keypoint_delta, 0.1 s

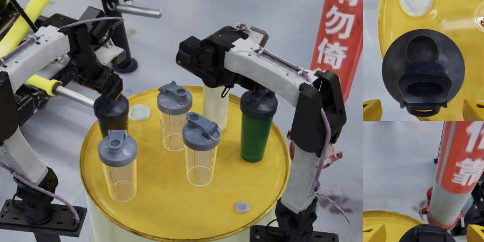R 182 737 966, 62 40 67, 75 -7 -65, 59. L -198 837 999, 20 94 28, 83 -1 -55, 59. Camera 1043, 0 69 73, 100 0 0

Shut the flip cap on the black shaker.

R500500500497500503504499497 L485513479523484526516484532
